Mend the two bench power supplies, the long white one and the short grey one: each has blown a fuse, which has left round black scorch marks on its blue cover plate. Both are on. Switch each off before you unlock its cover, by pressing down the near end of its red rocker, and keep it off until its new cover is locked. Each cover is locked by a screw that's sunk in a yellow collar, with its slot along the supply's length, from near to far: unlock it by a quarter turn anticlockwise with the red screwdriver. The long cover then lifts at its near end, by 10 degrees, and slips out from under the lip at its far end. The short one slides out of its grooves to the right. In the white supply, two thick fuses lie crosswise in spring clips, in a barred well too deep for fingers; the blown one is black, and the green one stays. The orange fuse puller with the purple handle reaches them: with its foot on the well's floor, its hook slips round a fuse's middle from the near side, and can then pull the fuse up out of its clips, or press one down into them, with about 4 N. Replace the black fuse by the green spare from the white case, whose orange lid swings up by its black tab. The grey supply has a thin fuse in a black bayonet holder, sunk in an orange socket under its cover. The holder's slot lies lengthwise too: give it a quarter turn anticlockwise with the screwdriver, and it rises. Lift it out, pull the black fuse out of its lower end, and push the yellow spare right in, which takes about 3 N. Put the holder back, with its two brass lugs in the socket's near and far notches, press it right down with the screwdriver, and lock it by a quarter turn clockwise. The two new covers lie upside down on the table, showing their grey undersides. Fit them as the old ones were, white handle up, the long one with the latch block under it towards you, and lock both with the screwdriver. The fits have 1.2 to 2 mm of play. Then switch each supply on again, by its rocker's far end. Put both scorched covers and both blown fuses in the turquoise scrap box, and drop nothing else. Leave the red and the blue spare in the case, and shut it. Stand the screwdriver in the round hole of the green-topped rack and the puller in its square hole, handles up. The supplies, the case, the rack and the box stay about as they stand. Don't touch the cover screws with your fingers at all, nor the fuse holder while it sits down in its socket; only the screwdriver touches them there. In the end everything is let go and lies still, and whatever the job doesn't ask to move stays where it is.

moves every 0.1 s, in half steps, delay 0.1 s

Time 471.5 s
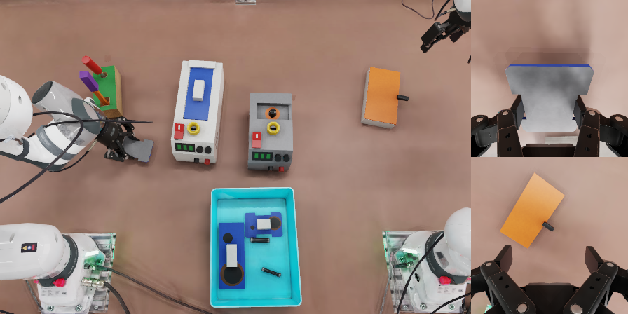C571 R636696397499600500593500538087e638596281 L413759345537593493517500599058e382599289

R456494495502496514500 L500472502
R428490492503494524500 L500452502
R412488487507494528500 L500436502
R408486485507494528500 L498430500
R407484479509494528494 L502422500504502496490
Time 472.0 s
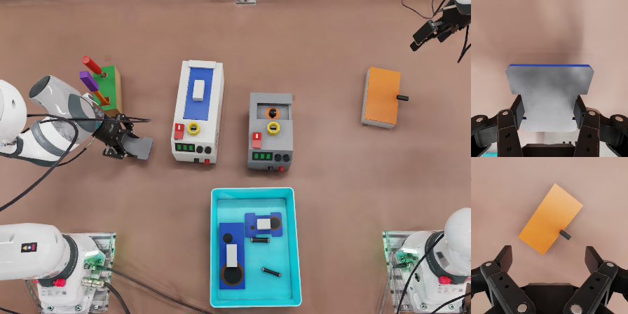C571 R624695398484599501590514541087e637596281 L414752345537593492517501599058e382597282

R403484471509492528494 L506418500504502494490
R407484467509494528494 L510420502504504492490
R407486465509494526500 L522418511504508486490
R409486465509494526500 L536418517505510478490
R409488467509494526500 L545418525505514474490
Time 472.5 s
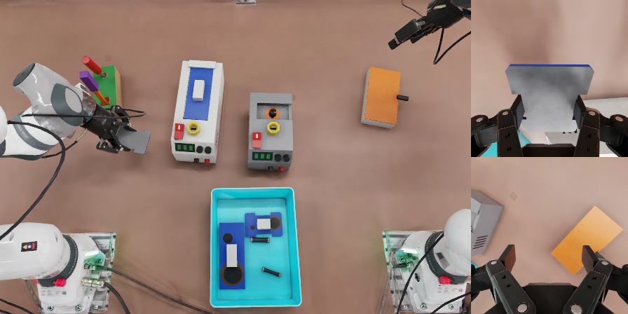C571 R605692396463593504583531546080e636595279 L417738345543590492520500598058e383594269

R409488467509494528495 L555416536507516468490
R409488467509496528495 L561414544507516464490
R411488467507496526500 L567414548509516462490
R411488467507496526500 L569414550509516460490
R409488469509496528500 L573414552509514458490
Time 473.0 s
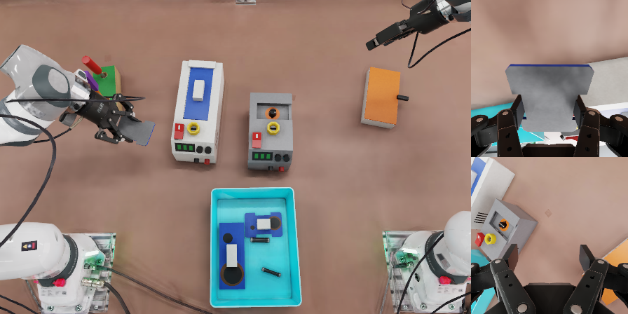C571 R589690394446584505573545551075e634595277 L424725347554583487529496596058e383593264

R411488469509496528500 L571416552509514458490
R411490469509496526495 L573420552511514458490
R411490469507496526495 L572426554511512458490
R411492469507496526495 L572430556511512458490
R409494471507496528500 L572436558511512456490
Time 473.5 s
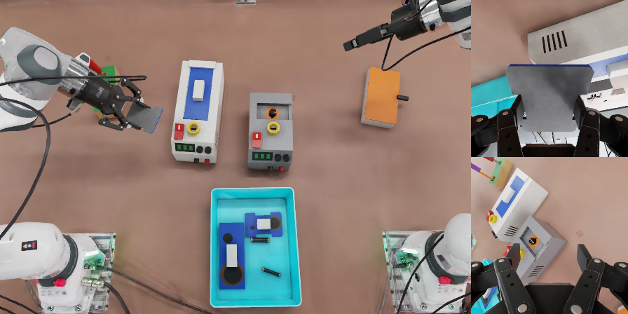C571 R569686390427568506559557557070e633595277 L436708351570570483536486592058e382593265

R409496473507494528500 L572440562509512454490
R411498477505494528500 L572446564509510454490
R407500479505494528495 L572450566509508454490
R405502481503494530495 L572452568511508454490
R405504481503494530500 L572454566511508454490
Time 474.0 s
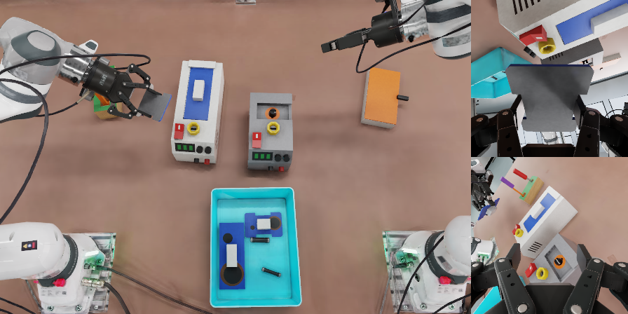C571 R553683387416554507546564562068e632595278 L445698355581556480539475589058e381593269

R405504481503492530500 L572456568511508454490
R403500481503492530500 L572458568511506454490
R402496483503492530500 L572462568511504454490
R398492485503492532495 L574466568511504454490
R396492487503490534495 L576468566513504454490
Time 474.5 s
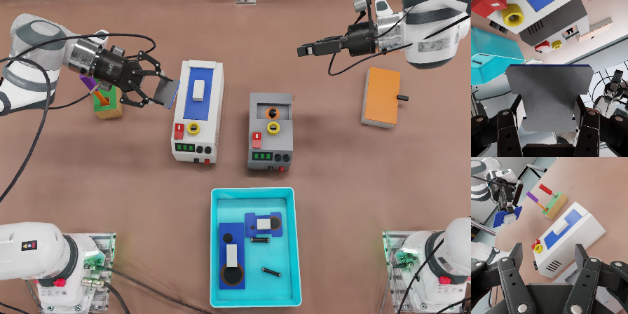C571 R534681384406534505528569567065e631597285 L456689360590536476537461584058e380596279

R398492487503490534495 L576472566513502454490
R396496489503490532500 L578474568513500454490
R394498491503492530500 L580476568513500452490
R404500493501492526500 L574480566511500454490
R402502493499494520500e472532559 L580482570513498450490
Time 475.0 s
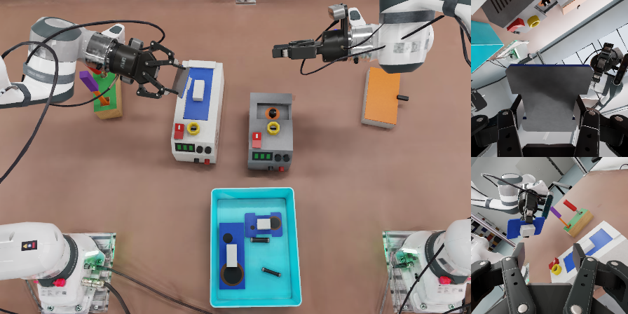C571 R519679382401516502513570571060e630600294 L466683364595518474532450580058e380599289

R400506495500494514500e466532553 L588484577514496444490e511566618
R410508495498496508500 L596488581516494440490e514578626
R424512496 L596498579514494442490
R450514501 L576510572511494454490
R472516503 L564512570509492460490
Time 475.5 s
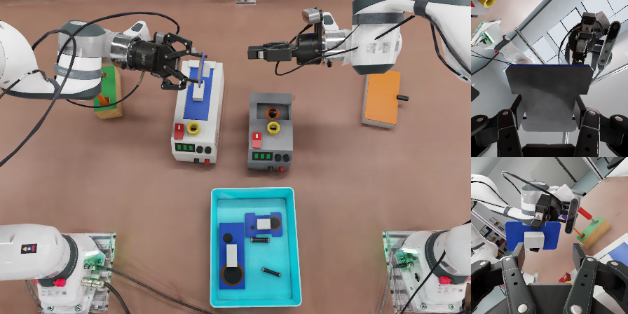C571 R504678381400508499505570571060e626605302 L479679369596493472517437576058e381606303

R484516504 L554508568509490462490
R490516504 L552504564509490466490
R490516500 L548506557507490468490
R490516500 L544508553505490472490
R490514498 L541510549505488476490
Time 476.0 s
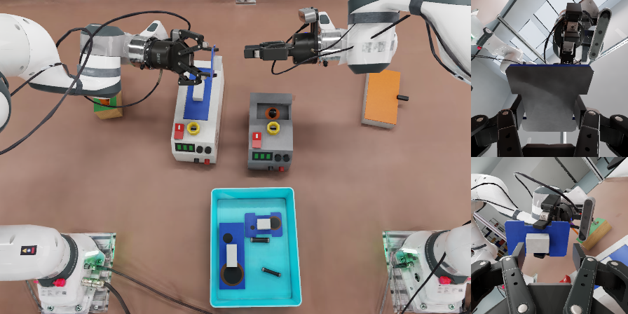C571 R502679381400508499505570571060e625606303 L487678374593477470506431572058e382615314

R492510498 L539512549505488478490
R494504500 L537512547505488478490
L537510547503488478490
L535512545503488480490
L531514543501488482490
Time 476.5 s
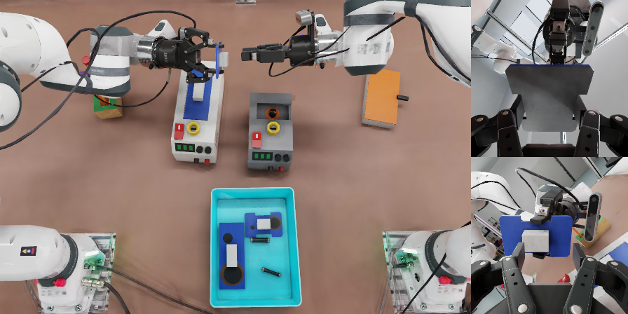C571 R501680381400509499506571571060e624606303 L490677376591471470501429571058e383619318

L525516541500488486490
L521516539500488488490
L519516537500488490490
L519514537500488490490
L519514535500488490490
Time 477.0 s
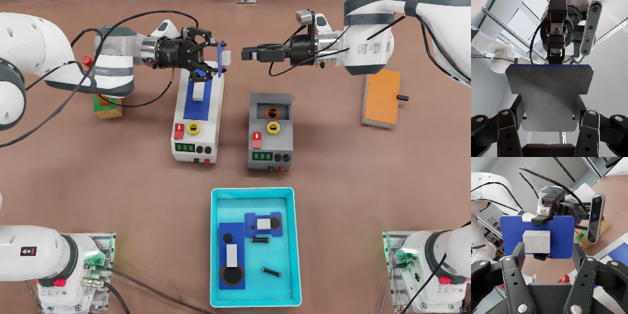C571 R501680381400509499506571571060e624606303 L491677377590469470499429571058e383621319

L517518529498490492490
L513518520498494496490
L510514514
L504508508
L502500504
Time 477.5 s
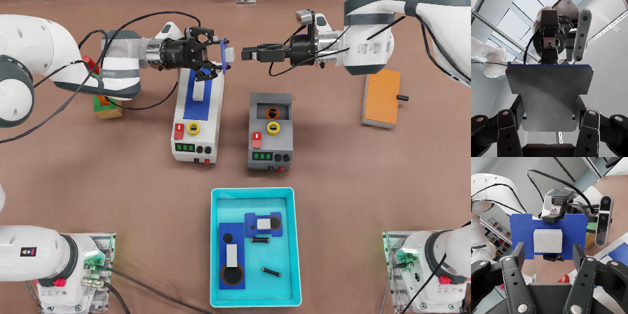C571 R501680381400509499506571571060e624606303 L493679381590465474493430571058e384625322

L500496500
L500496496
L498496494
L498498494
L496498494
L496498494
L496498494
L496498494
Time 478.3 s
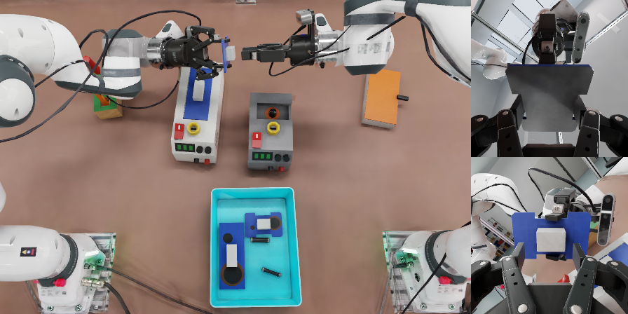C571 R501680381400509499506571571060e624606303 L494679382590465474493429570058e384625323

L496500494
L496500494
L496502496
hold
hold
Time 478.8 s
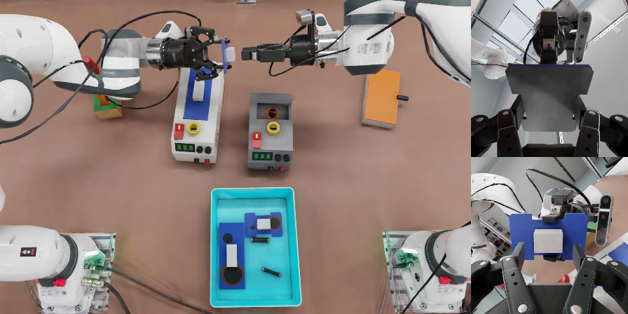C571 R501680381400509499506571571060e624606303 L494679381590466474494429570058e384624322

L498500504
hold
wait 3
R496498498
R488498498
R482498499
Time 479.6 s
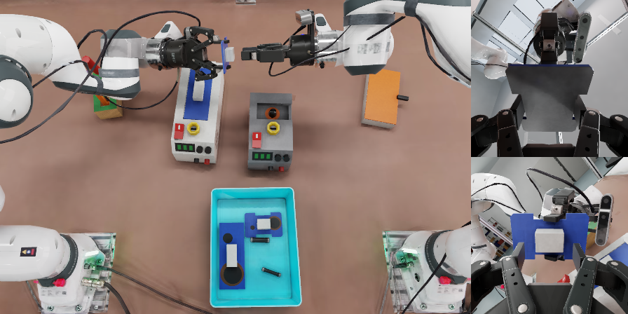C571 R500680381400509499505571571060e624606303 L493679381590466474494430571058e384624322

R478500501
R474502505
R472504507
R474506509
R472508511
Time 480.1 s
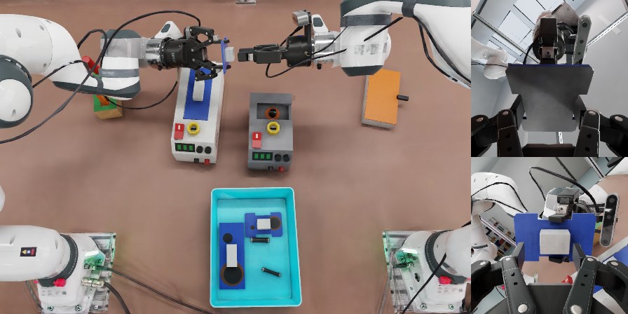C571 R498679380400509499505571571060e624606303 L493679381590466474494430571058e384624322

R470510511
R472510513
R474510511
R476510513
R476508511
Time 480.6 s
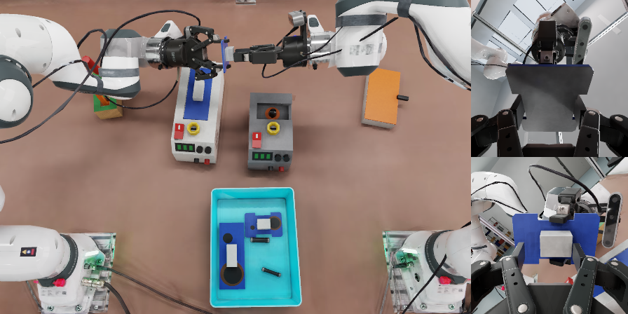C571 R496679380400509498505571571060e623607304 L493679381590466474494430571058e384624322

R478508511
R480508511
R482508511
R484508512
R484510512
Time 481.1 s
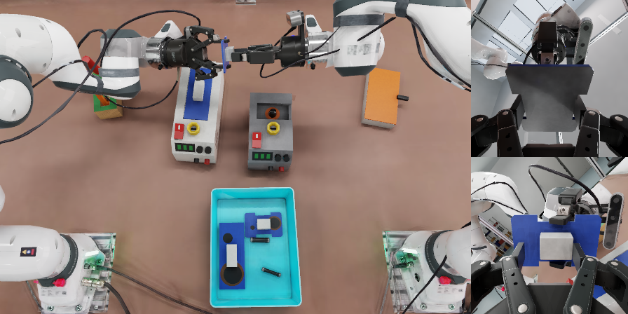C571 R495679380400509499505571571060e622608305 L493679381590466474494430571058e384624322

R486510512
R486508510
R492506508500500500460
R496504506500500500460
R502502504500500500460
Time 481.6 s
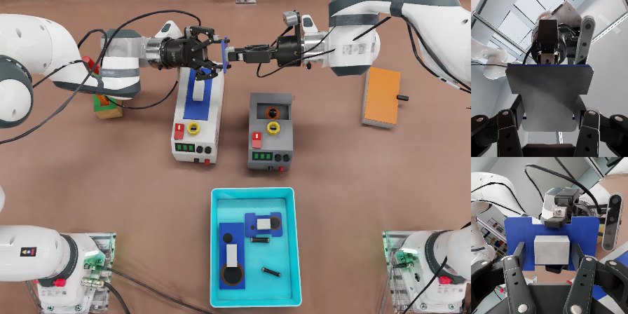C571 R492680381400509499505571570050e622609306 L493679381590466474494430571058e384624322

R504500500502500500460
R504498498502500500460
R504498498502500500460
R504498498502500500460
R504498498
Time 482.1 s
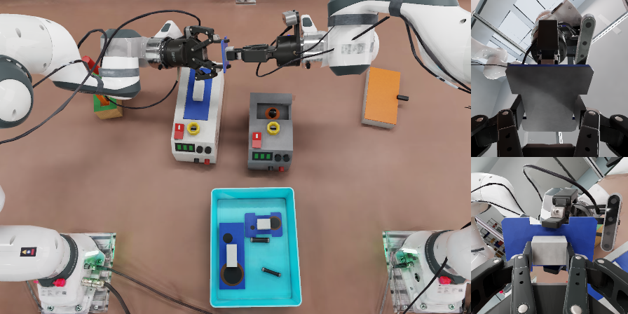C571 R492681381400509499506571570040e622609307 L493679381590466474494430571058e384624322

R504498498
R504498498
R504496498
R504496498
R504496496
R502496496
R502496496
R502498496
R502498496
R502498496
R502498496
R502498496
R502498496
R502498496
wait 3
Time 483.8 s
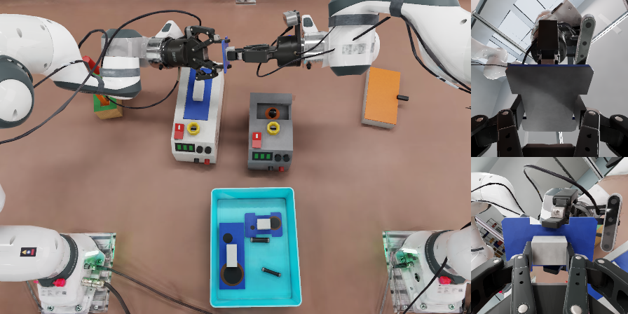C571 R493681381400509499506571571041e622609306 L494679381590466474494429571058e384624322

hold
L496502500
L496502500
L496502500
L496502500
L496502500
L496502500
L496502500
L496502500
L496502500
L496502500
L496502500500498500530
L496502502500498500530
L496502502500498500530
L498500502500498500523
R502506504 L504494500502500500509
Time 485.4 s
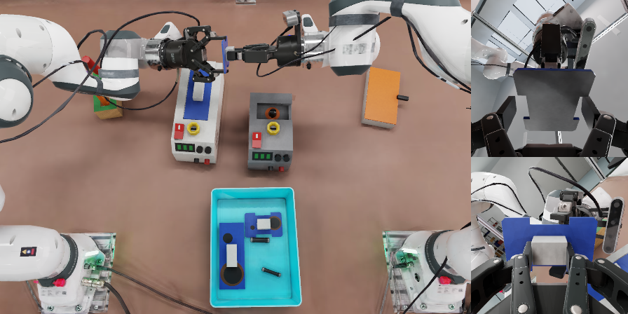C571 R492679381400508499505570572041e622608306 L492680381590466475493430571083e384624322

R502510504 L510490496
R502510504 L512490496
R502508504 L510490496
R500506504 L508492498
R498504504 L506494500
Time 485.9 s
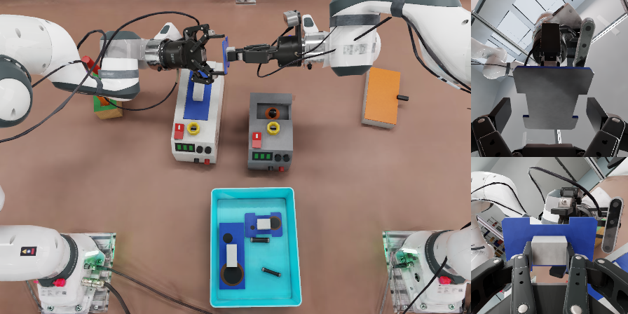C571 R493680380400508499505570571041e622608306 L493680381590465474493430571088e383624322

R498502504 L504496502
R498502504
R498502504
R498502504
R496502504
